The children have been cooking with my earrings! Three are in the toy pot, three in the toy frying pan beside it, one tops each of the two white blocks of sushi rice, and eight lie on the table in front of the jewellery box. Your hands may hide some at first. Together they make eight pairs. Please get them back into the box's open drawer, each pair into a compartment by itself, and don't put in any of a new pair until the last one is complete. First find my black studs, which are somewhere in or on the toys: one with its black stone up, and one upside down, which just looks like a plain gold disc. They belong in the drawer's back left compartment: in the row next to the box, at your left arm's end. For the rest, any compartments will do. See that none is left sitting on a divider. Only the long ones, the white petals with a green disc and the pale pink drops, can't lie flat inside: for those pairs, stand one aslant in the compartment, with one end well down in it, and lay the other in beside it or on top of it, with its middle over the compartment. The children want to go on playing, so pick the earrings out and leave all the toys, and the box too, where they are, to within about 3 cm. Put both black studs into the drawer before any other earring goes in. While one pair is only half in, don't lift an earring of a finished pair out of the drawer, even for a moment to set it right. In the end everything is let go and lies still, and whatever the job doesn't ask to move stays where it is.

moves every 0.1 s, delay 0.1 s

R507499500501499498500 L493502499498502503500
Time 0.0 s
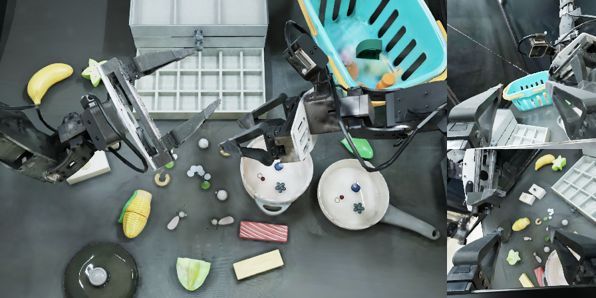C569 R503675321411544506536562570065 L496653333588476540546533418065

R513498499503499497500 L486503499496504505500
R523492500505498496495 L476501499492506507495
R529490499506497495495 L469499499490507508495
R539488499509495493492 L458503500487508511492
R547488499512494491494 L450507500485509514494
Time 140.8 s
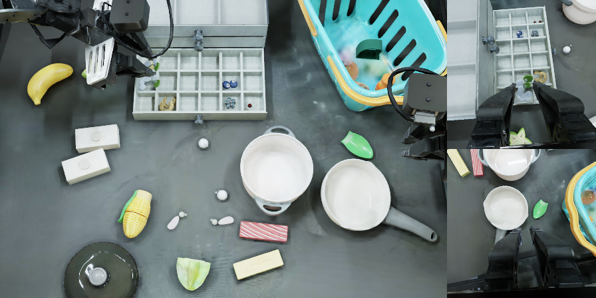C569 R567683320457590508518500598011 L473694362566575500499502400024

L494512500498499503490
L495510500
L497506501
L498502501
hold
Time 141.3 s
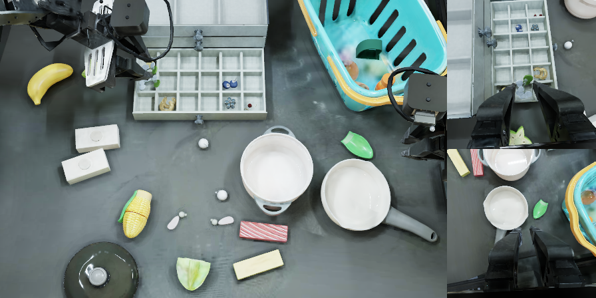C569 R567683320457590508518500598011 L471697362564577499499500400024

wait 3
L501506500
L501512500
L500515500
L500515500
L500512500
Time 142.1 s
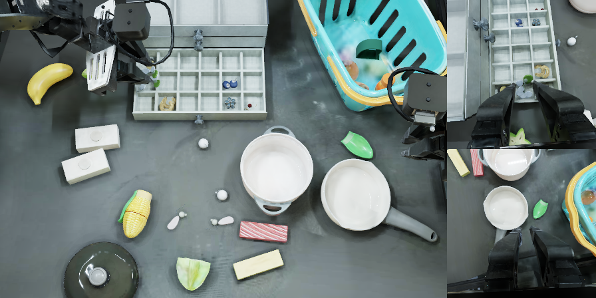C569 R567683320457590508518500598011 L471701362564577499499500400024

L500510500
L500505500
L500502500
L501500500500500499514
L500500500500500499505
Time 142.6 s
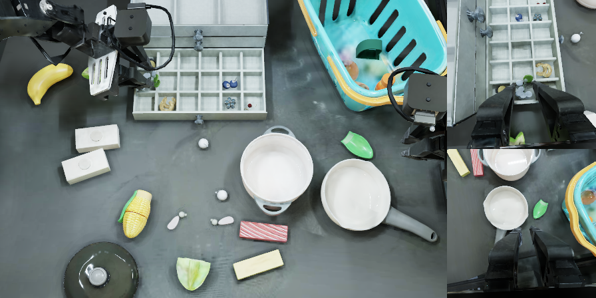C569 R567683320457590508518500598011 L471704362564577499500499400025

hold
hold
hold
hold
hold
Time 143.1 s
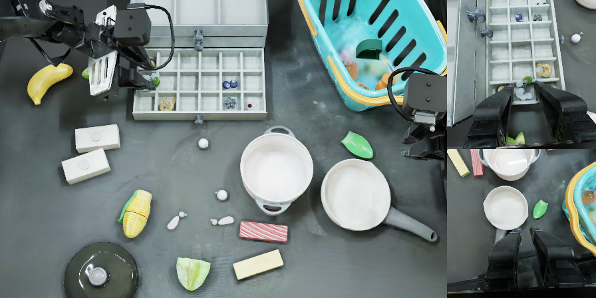C569 R567683320457590508518500598011 L471705362564577499500499400029

hold
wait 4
L504487498501500499500
L507475497502501499500
L519473478502501501500
L530477460502503503500
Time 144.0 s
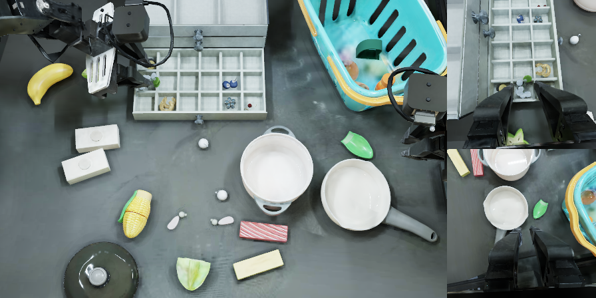C569 R567683320457590508518500598011 L471702362563577500502499400029

L537487446502505509500
L529491461503505507500
L530496458504505511500
L535498451503504518500
L543497437503507523500
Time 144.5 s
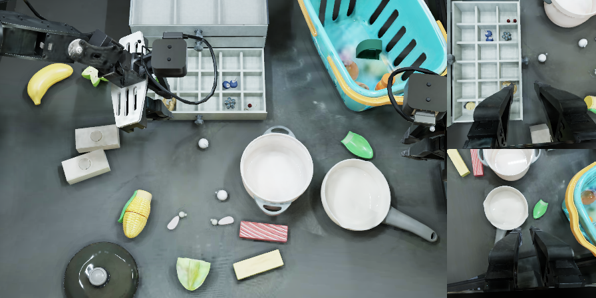C569 R567683320457590508518500598011 L482699343551586499503497400029

L543497434504508520500
L541497439504506516500
L536503450503504509500
L532507458502502504500
L522511474
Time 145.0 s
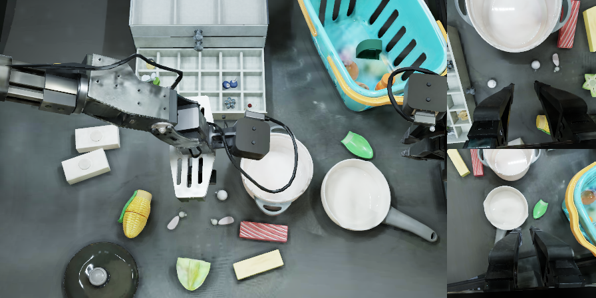C569 R567683320457590508518500598011 L498701316526597498497499400029

L514512486
L510506495
L509498497
L507495498
L507494497
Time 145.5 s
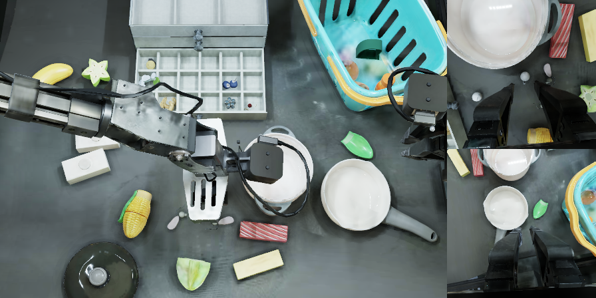C569 R567683320457590508518500598011 L500706312524597499497500400029

L507494497
L507494497
L506495497
L504497497
L502498499
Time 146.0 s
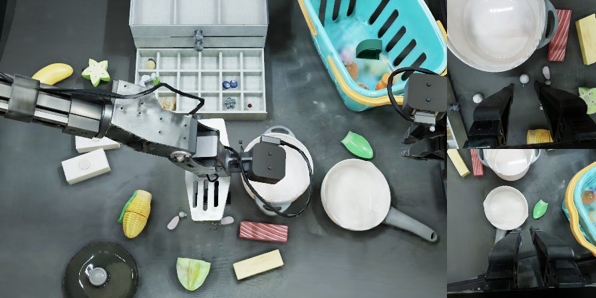C569 R567683320457590508518500598011 L502705312525597499497500400029

hold
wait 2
L499506500
L498513499
L497519500
L495522500
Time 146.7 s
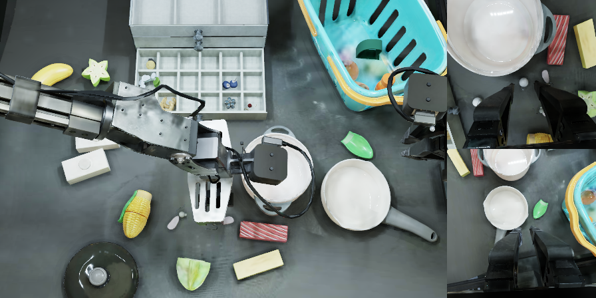C569 R567683320457590508518500598011 L503706311528596499497500400029

L495519500
L494517500
L494512500
L494508500
L494506500
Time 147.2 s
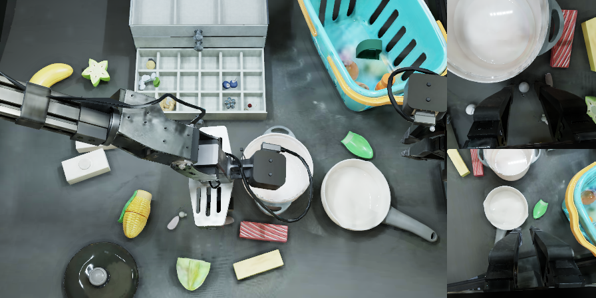C569 R567683320457590508518500598011 L503711311528596499497500400029

L493507500
L494506500
L494506500
L495505500500500502471
L496504500500500502471
L498502500500500501484
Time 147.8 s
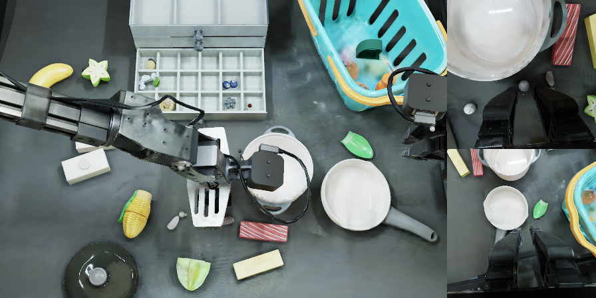C569 R567683320457590508518500598011 L502712311527596499497500400015

L498501500500500501486
L499501500500500500486
L499501500500500500486
L497493500
L495485500
L494478500
L497471501
L500476500
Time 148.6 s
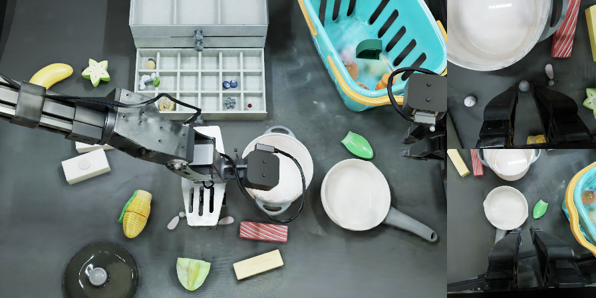C569 R567683320457590508518500598011 L499710311524597499497500400014

L502483500
L503488500
L503489500
L504489500
L504489500
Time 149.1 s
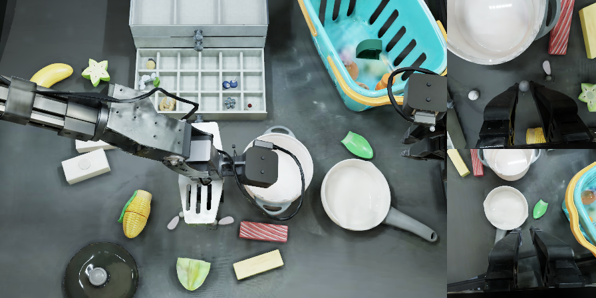C569 R567683320457590508518500598011 L499707311524597499497500400014

L503492500
L502495500
L502497500
L501498500
L502498500
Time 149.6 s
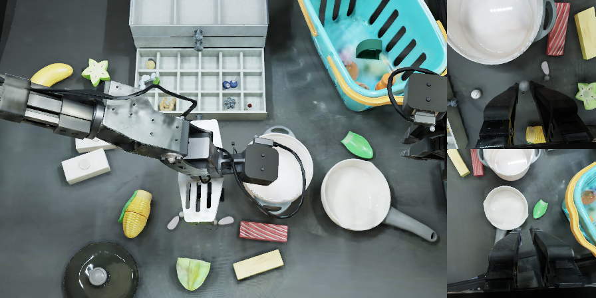C569 R567683320457590508518500598011 L499705311526597499497500400014

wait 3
L499498509499497501490
L496497518498494501490
L492495533496481503490
L488494544494470505490
L487495544492462506490
L491494538492460506490
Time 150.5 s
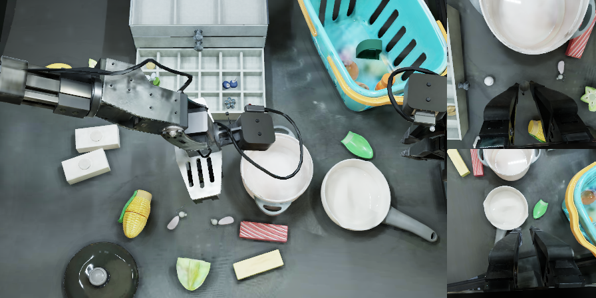C569 R567683320457590508518500598011 L497704321521598500522495403014

L492496531493460507490
L492498528493460507490
L492501527494459508490
L491503529495459509490
L489504531496459509490
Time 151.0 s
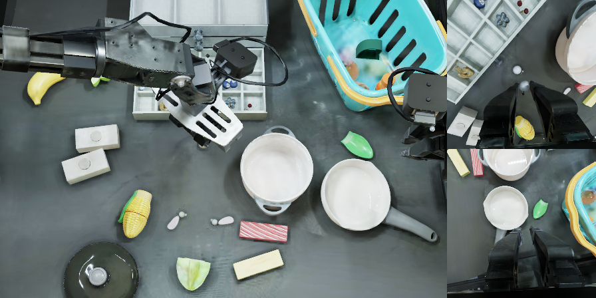C569 R567683320457590508518500598011 L494700333513599501577490437014

L489504532497459509490
L487503540498462508490
L485503545498465507490
L485512542499476506490
L487519536499486505490
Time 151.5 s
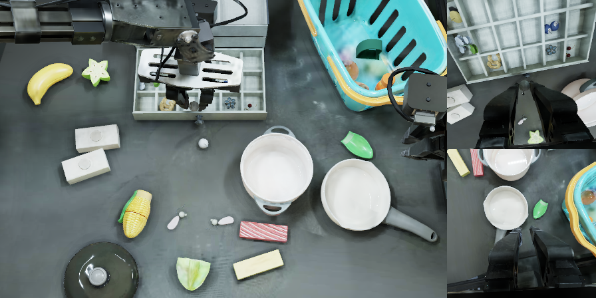C569 R567683320457590508518500598011 L491698348503600502600497491014

L491524521499494504490
L495524511500497503490
L496520505
L495517503
L494514501
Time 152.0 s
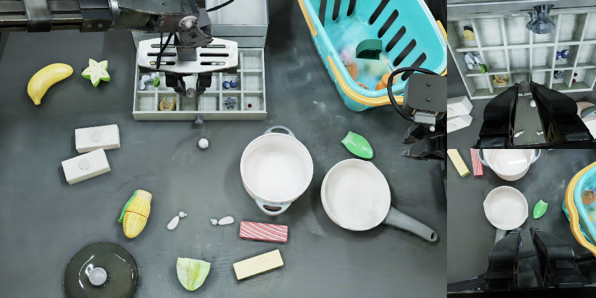C569 R567683320457590508518500598011 L490703355502600502600498499014

L493513501499500503490
L493512500498500503514
L493511501499500503505
L492511501499499503500
L494508501
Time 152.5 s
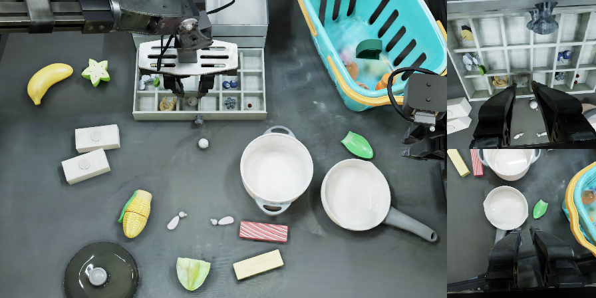C569 R567683320457590508518500598011 L489705355501600502600499500020

L496505502
L497503502
L499502501
hold
hold
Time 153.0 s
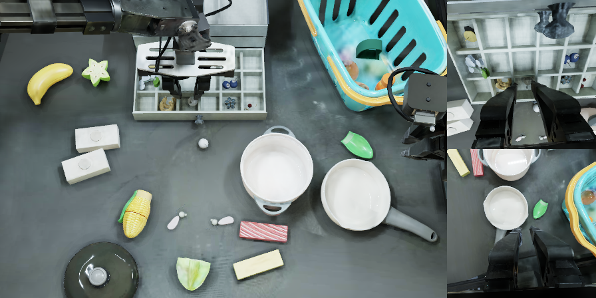C569 R567683320457590508518500598011 L488706355500600501600500500019

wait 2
L504488497
L506477493501501498500
L514476475501507497509
L521478458501513497509
L523488449500515498508
L521496450500515499500
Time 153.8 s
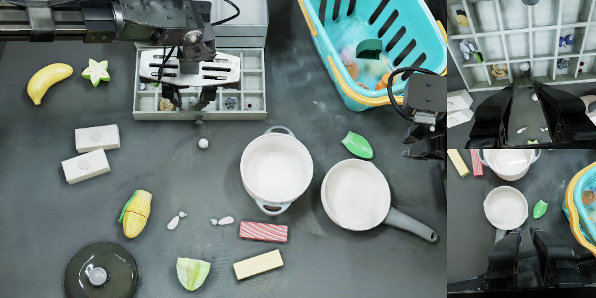C569 R567683320457590508518500598011 L490703347499600501600502493028

L515502466500509499500
L510508479500504499500
L506505491
L504501495
L502499496
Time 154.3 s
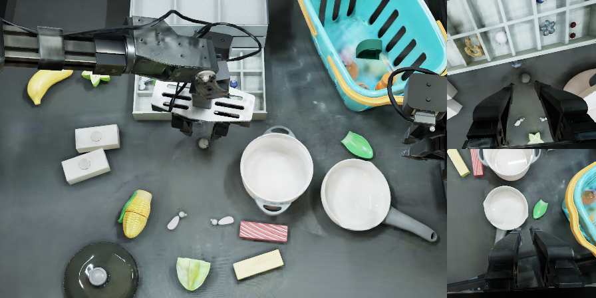C569 R567683320457590508518500598011 L494705336499600501599501483030

L501500496
L502499496
L501500496
L502499496
L501499497
L501499498
hold
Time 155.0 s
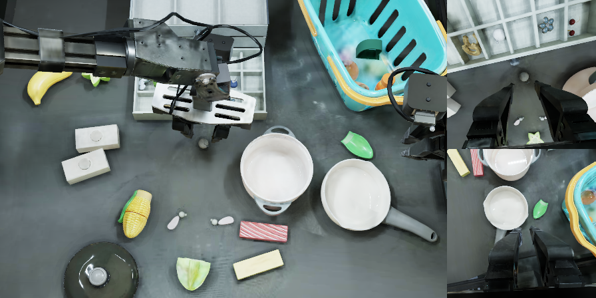C569 R567683320457590508518500598011 L495705336499600501598501483030

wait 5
L501506499
L502514498
L500518497
L498520498
L497517499
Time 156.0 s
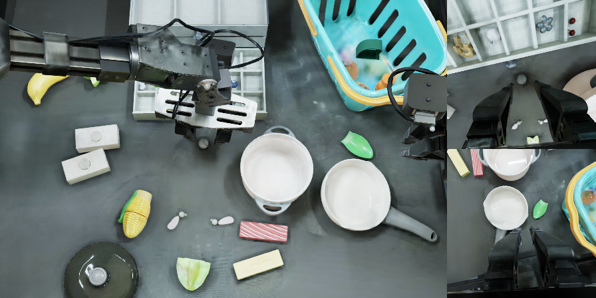C569 R567683320457590508518500598011 L496708335501600501598500483030

L497515499
L497509499
L496507499
L496505499
L496504499
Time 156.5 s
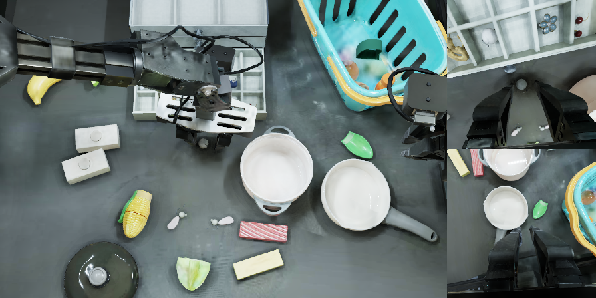C569 R567683320457590508518500598011 L496712335501600501598499483030

L496504499
L497504500
L498503499500500501470
L499502500500500500470
L499501500500500500483
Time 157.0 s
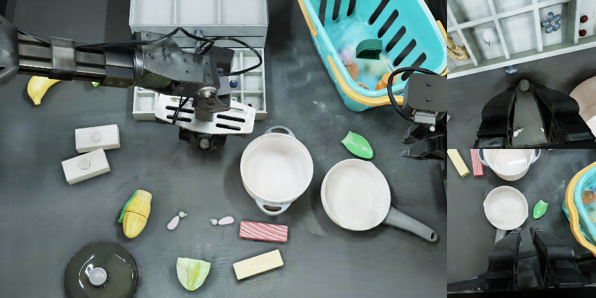C569 R567683320457590508518500598011 L495712335500600501598500483016

L500501500500500500486
L499501500500500500486
L499500500500500500486
L501491500500501499490
L504481501500501498490
L502475501500500499490
L501471500
L504475501
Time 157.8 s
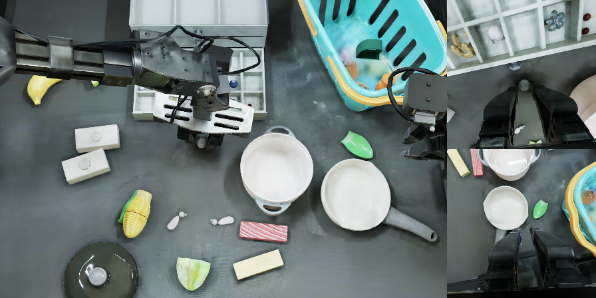C569 R567683320457590508518500598011 L494710334498600501598502483014

L505481502
L507486502
L507487502
L507487502
L507487502
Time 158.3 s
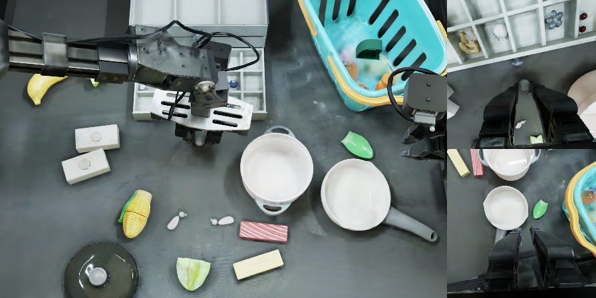C569 R567683320457590508518500598011 L493708334498600501598502483014

L505490502
L502494501
L502497500
hold
hold
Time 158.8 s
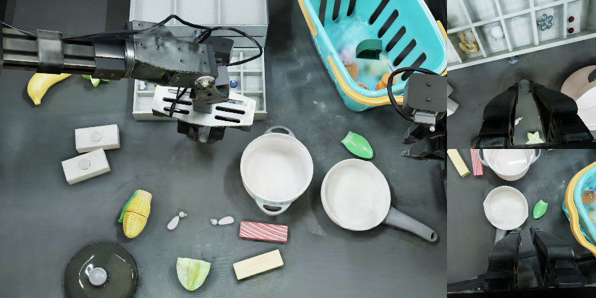C569 R567683320457590508518500598011 L495705335500600501598500483014

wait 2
L495497509500498501490
L491494517500497501490
L485490531500489501490
L479488542500482501490
L477497541500485501490
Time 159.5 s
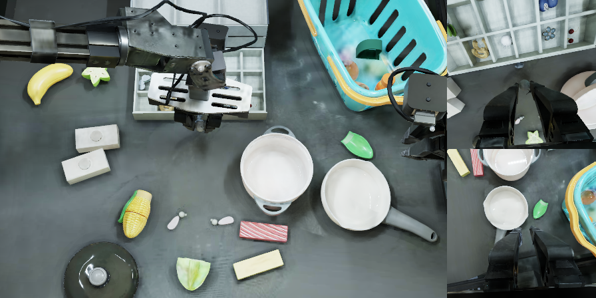C569 R567683320457590508518500598011 L493702340501600501599499489014

L479508535500491501490
L486517519500496502490
L491520508
L494518501
L493518500
